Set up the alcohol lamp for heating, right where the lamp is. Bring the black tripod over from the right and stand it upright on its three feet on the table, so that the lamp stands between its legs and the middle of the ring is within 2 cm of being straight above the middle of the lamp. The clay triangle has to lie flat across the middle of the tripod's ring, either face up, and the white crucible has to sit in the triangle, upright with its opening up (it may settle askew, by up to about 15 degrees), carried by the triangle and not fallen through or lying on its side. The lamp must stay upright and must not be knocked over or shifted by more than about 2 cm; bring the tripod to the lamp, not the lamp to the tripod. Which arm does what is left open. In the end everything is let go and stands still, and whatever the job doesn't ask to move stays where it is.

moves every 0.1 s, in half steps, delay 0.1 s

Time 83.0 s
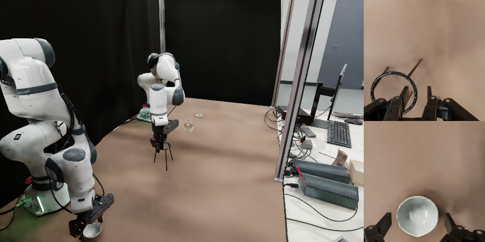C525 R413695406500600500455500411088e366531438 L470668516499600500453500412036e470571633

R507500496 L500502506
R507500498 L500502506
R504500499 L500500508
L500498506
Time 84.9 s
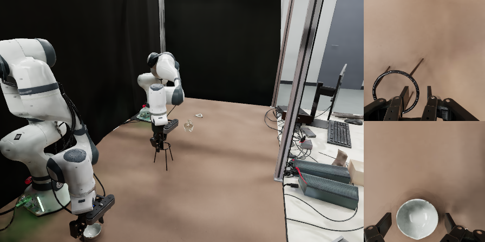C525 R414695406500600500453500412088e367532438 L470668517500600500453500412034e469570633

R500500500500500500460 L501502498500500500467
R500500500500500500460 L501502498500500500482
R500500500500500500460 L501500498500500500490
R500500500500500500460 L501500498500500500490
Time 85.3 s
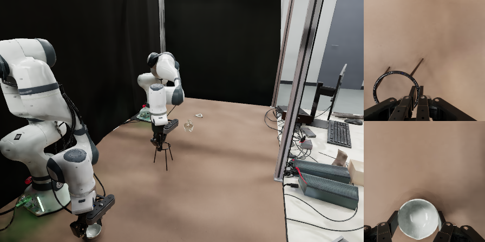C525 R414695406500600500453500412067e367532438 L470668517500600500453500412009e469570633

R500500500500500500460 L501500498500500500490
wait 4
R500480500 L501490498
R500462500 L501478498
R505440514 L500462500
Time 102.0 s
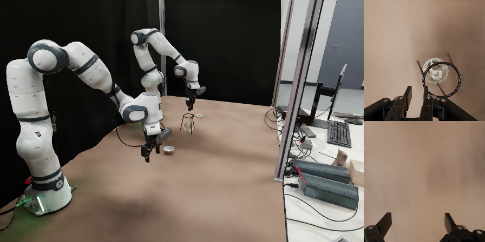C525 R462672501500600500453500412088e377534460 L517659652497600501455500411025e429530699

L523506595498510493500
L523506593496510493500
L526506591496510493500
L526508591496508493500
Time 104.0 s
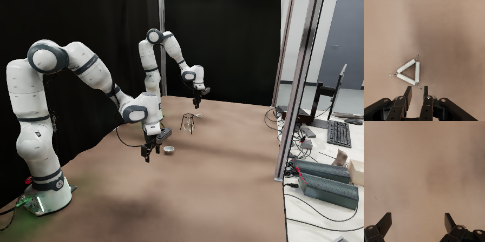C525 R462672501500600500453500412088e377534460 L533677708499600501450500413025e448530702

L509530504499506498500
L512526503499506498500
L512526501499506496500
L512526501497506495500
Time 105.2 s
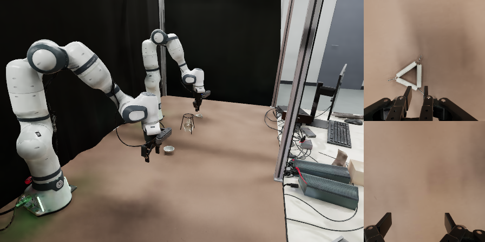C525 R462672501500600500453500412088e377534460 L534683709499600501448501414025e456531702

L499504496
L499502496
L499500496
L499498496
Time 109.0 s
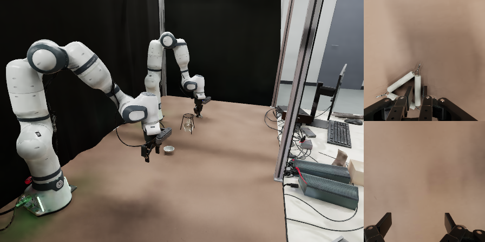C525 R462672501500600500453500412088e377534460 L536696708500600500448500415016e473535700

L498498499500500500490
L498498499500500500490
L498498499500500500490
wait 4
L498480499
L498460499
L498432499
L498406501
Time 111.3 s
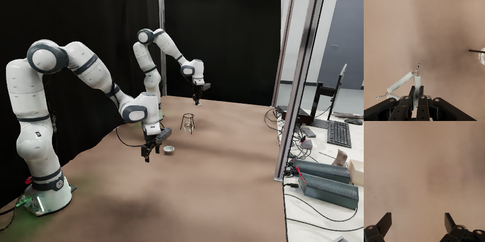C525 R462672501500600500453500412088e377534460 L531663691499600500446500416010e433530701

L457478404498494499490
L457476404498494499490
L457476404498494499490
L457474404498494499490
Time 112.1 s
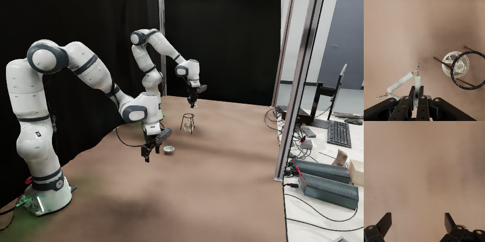C525 R462672501500600500453500412088e377534460 L521659663500600501445501416010e426531700

L461472403498494499490
L463472404498492499490
L463478404498492499490
L466482409498494501490
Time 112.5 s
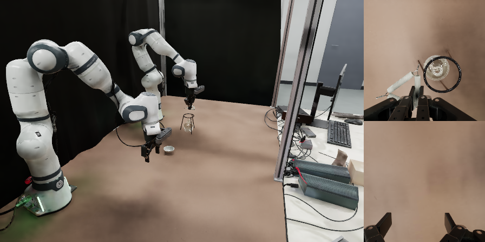C525 R462672501500600500453500412088e377534460 L515657650501600501445501416010e424531700

L475488429498494501490
L479500439497494503490
L483508446497494503490
L485512453498494506490
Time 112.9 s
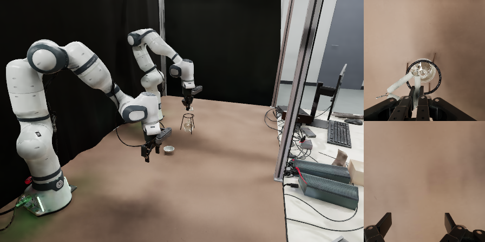C525 R462672501500600500453500412088e377534460 L512656641502600501445502416010e424531700

L491520456497494505490
L495526462497492503490
L499526465497492503490
L500526469497492503490
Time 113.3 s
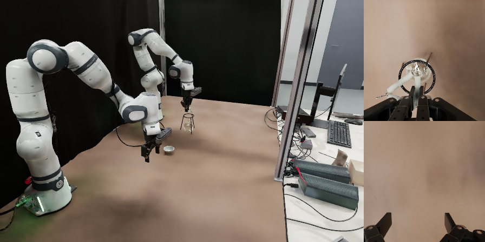C525 R462672501500600500453500412088e377534460 L510658639501600502445502416010e425531699

L501524471497494503490
L503520474496494501490
L502518476496494501490
L502518478498494501490
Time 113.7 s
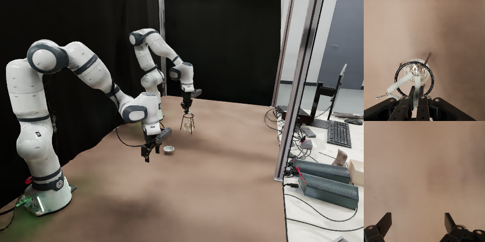C525 R462672501500600500453500412088e377534460 L510660638500600501446501416010e428531697

L499518479498494501490
L499518479498494501490
L501514480498494499490
L501512482498494499490
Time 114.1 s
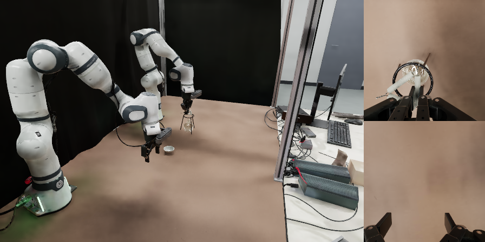C525 R462672501500600500453500412088e377534460 L510662637500600501445501416010e430530697

L501508482498494499490
L502508484498494499490
L502508484498494499490
L502506486
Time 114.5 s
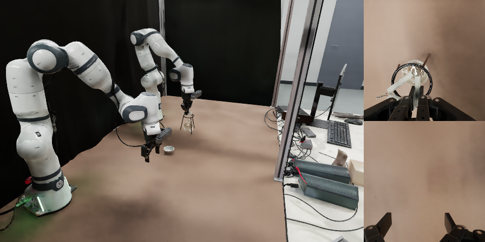C525 R462672501500600500453500412088e377534460 L510662637500600501446501416010e430530696

L499506487
L500502492
L502498494
L503496497
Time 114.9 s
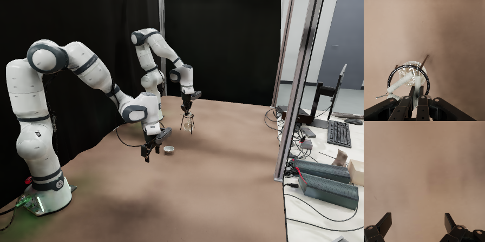C525 R462672501500600500453500412088e377534460 L509664635500600501448501415010e432530696

L502496499
hold
hold
L499500504
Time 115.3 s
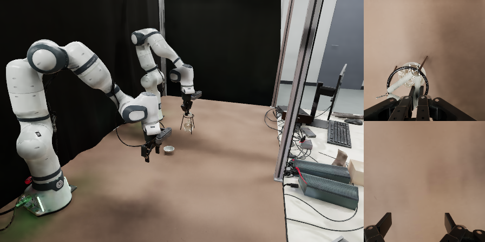C525 R462672501500600500453500412088e377534460 L510663635500600500448500415010e432530696

L499500504
L499500504
L499500504
L499500504
L499500504
L499500504
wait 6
L501498502500500500515
L501498502500500500515
L501498502500500500515
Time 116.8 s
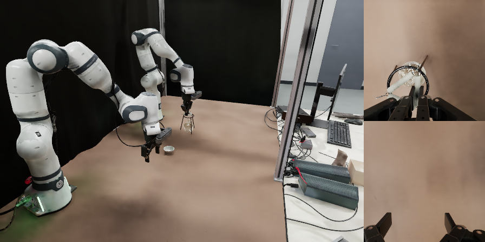C525 R462672501500600500453500412088e377534460 L510663635500600500448500415014e432530696

L500498500500500500505
hold
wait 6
L500480500
L500462500
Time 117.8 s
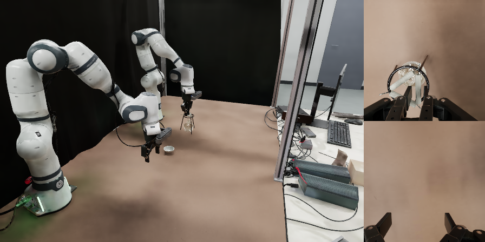C525 R462672501500600500453500412088e377534460 L510663635500600500448500415025e432530696

L494444484
L487430470
L477444446
L465466429
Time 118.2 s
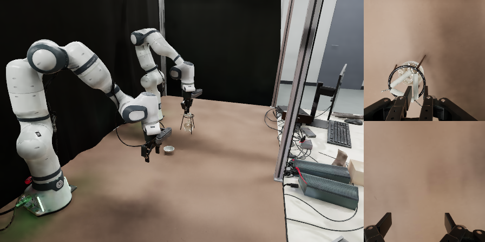C525 R462672501500600500453500412088e377534460 L509657632498600501447500415025e431530697

L458492417499498498540
L455512412498498499540
L456524408498498501540
L461534403497496503540
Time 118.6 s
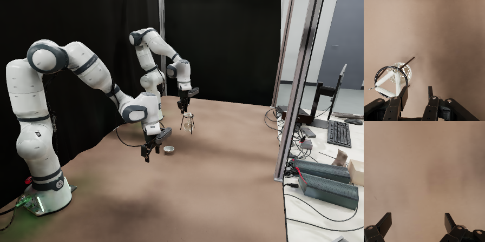C525 R462672501500600500453500412088e377534460 L504654622501600502446502416045e430530696

L465540396497496503536
L468542393497496503524
L468544393497498503512
L468542393
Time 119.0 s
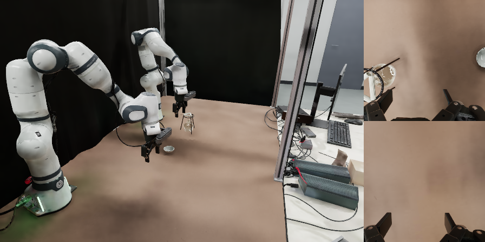C525 R462672501500600500453500412088e377534460 L497657610501600502447502415087e435530691

L468542393
L466542392
L464540392
L463540389495498503500
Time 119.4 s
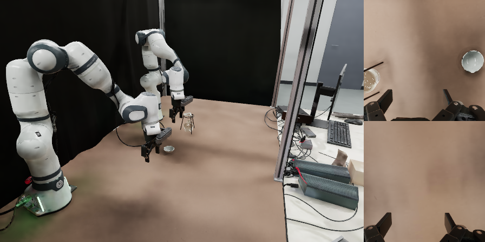C525 R462672501500600500453500412088e377534460 L493661597501600502446503416087e445531684

L461540389495498503500
L459540388495498505500
L457542388495498505500
L457542388495498505500
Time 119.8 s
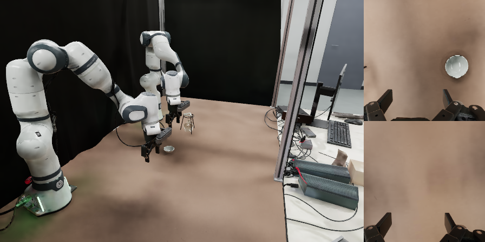C525 R462672501500600500453500412088e377534460 L488665584502600503446504416087e455533677

L458544392494498507500
L460544401494496507500
L469540420496496507500
L477542436497496505500
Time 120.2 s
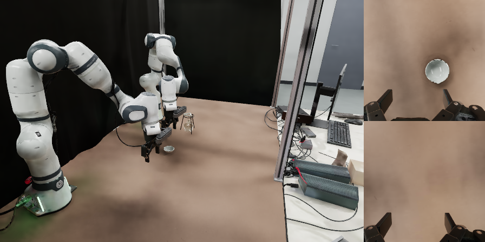C525 R462672501500600500453500412088e377534460 L482670571502600502446502416087e463538669

L482540448
L486538457
L485534463
L486528465
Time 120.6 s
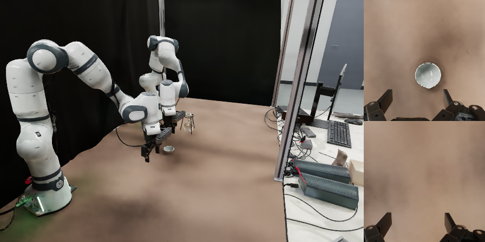C525 R462672501500600500453500412088e377534460 L481675566501600502446502416087e468542663

L489526472
L490526475
L491528479
L491528479495498503500
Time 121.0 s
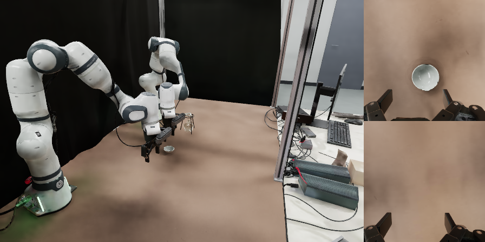C525 R462672501500600500453500412088e377534460 L480678564501600503446503416087e469544661

L489524479493498502500
L489520479493498502500
L489514479493498502500
L489510479493498502500
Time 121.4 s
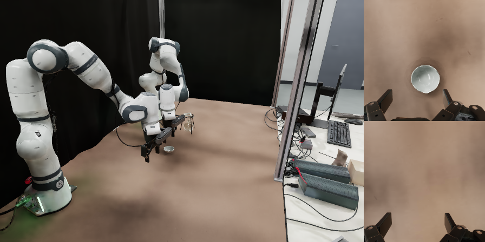C525 R462672501500600500453500412088e377534460 L480680564501600503446503416087e470545660

L491508479493498502500
L491508479493498502500
L491508485
L492508490
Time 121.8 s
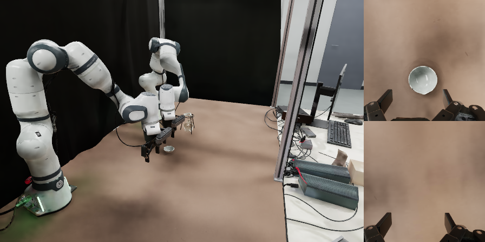C525 R462672501500600500453500412088e377534460 L480681563501600501446501416087e471546659

L495504495
L497500497
hold
hold
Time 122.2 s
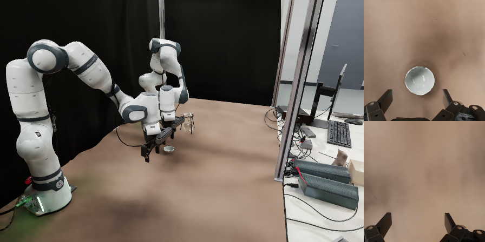C525 R462672501500600500453500412088e377534460 L479682562500600500447500415087e471546658

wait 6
L503498503
L503498503
L503498503
L503498503
L503498503
L501498502
hold
hold
hold
L501512502
L504526501
L504542499
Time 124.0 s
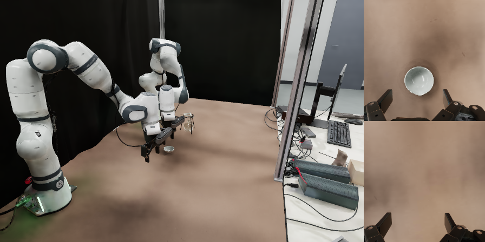C525 R462672501500600500453500412088e377534460 L479681561500600500447500415087e472547658

L504554499
L501552496
L500552492
L499546489
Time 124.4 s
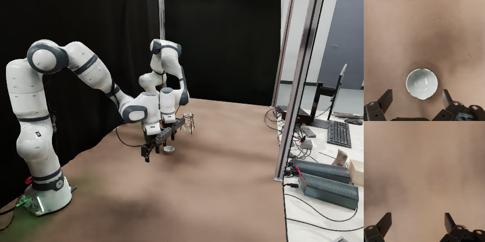C525 R462672501500600500453500412088e377534460 L480686563500600501447501415087e473548657

L497542487
L498538485
L498536485
L498534485
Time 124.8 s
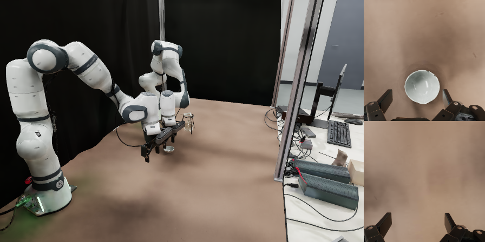C525 R462672501500600500453500412088e377534460 L480690563500600501447501415087e475550655

L500536485
L500532485
L500528485
L500522484
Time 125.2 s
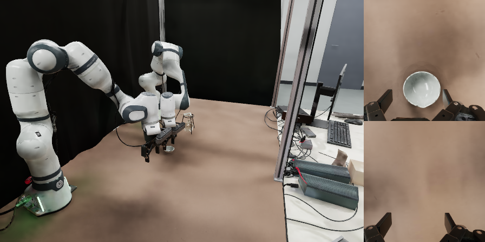C525 R462672501500600500453500412088e377534460 L480692563500600501447501415087e475551654

L500518484
L500516485
L499516487
L498512491
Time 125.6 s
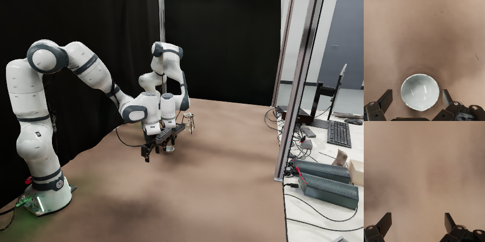C525 R462672501500600500453500412088e377534460 L480694562500600500447500415087e476552653

L499506496
hold
hold
L501496502
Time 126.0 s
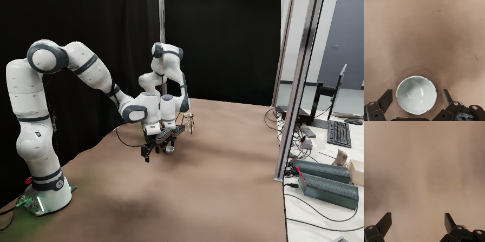C525 R462672501500600500453500412088e377534460 L480695561500600500447500415087e476554652

L501496502
L501498504
L501498504
L501498504
L501498504
L501498504
L501498504
L501498504
L499498504
L499498504
L499498504
L499498504
L499498504
L499498504
L499496502
L499496502
L499496502
L499496502500500500460
L500496500500500500460
L500496500500500500460
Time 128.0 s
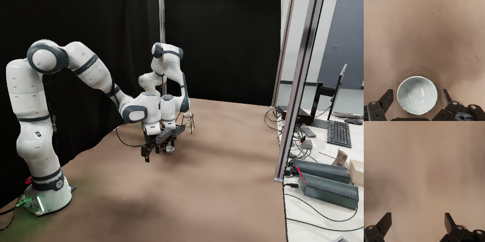C525 R462672501500600500453500412088e377534460 L480695561500600500447500415077e476553652

L500498500500500500460
L498498501500500500460
L498500501500500500460
L498500499500500500460
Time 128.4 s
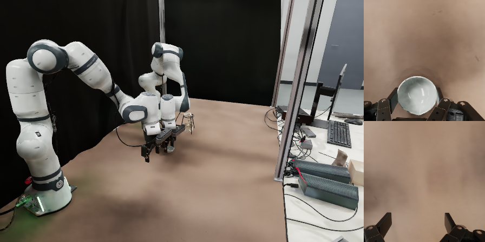C525 R462672501500600500453500412088e377534460 L480695561500600500447500415067e476553652

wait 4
L501482498
L501464498
L500436500
L501418504
L499404512
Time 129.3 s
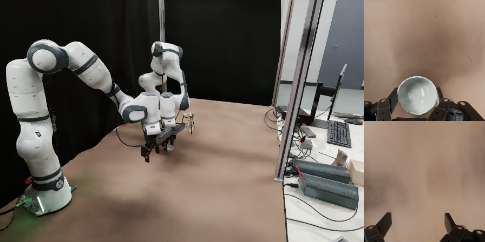C525 R462672501500600500453500412088e377534460 L480690560501600498447499415067e475551654

L496400515505500503490
L496400522505502503490
L498402524505502505490
L502406533505504505490
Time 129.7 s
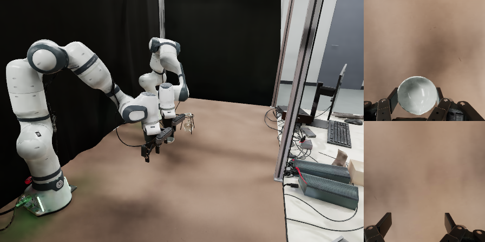C525 R462672501500600500453500412088e377534460 L481676560503600498449500414067e470545660

L505408543505504505490
L510418556504504507490
L514426568502504507490
L518444581502506507490
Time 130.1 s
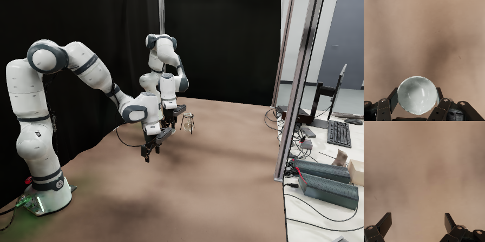C525 R462672501500600500453500412088e377534460 L483663565502600499449500414067e463539668

L523456588503506505490
L523468595503504505490
L523476595501504504490
L522478592500504506490
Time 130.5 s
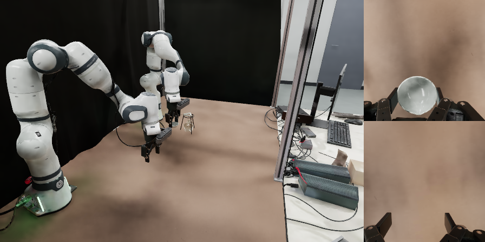C525 R462672501500600500453500412088e377534460 L488658577502600501449501414067e455534676

L524478589498506506490
L527478586497506503490
L528476584497506503490
L528476584495504503490
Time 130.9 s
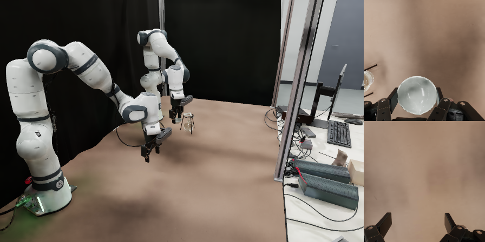C525 R462672501500600500453500412088e377534460 L493657591502600502449503414067e446531683

L527476581495504505490
L527476581495506505490
L525476579493506504490
L526476577493506504490
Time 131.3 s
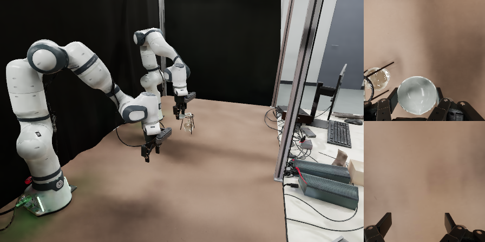C525 R462672501500600500453500412088e377534460 L499656605502600503449504414067e439530688

L524476576493506504490
L524476576495506505490
L522476576495506505490
L522476576494506507490
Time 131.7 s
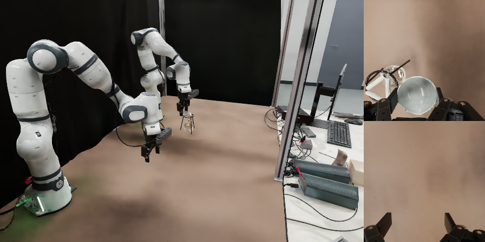C525 R462672501500600500453500412088e377534460 L505655618503600503449504414067e432530693

L520476575492506506490
L521482571492506506490
L516486564492506506490
L508488541492506506490
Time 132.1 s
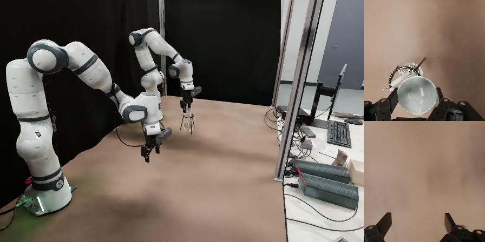C525 R462672501500600500453500412088e377534460 L510654632503600503450504414067e428531697

L505496530492508506490
L503500519492508506490
L503502511493508504490
L505506503493506504490
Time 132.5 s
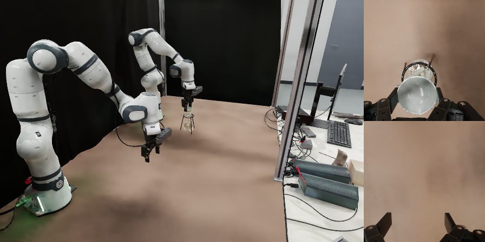C525 R462672501500600500453500412088e377534460 L512656639501600504450504414067e426531698

L505508495491508502490
L504508491491508502490
L504510486493508504490
L504510485493508504490
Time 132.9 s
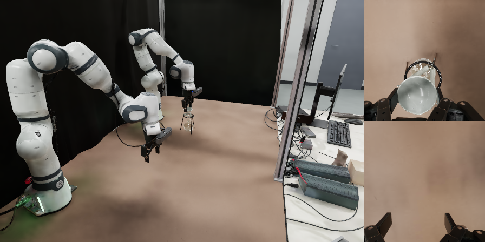C525 R462672501500600500453500412088e377534460 L512658641502600503450504414067e426531698

L505508483493508504490
L507508481493508504490
L506510479493506504490
L506510479493506504490
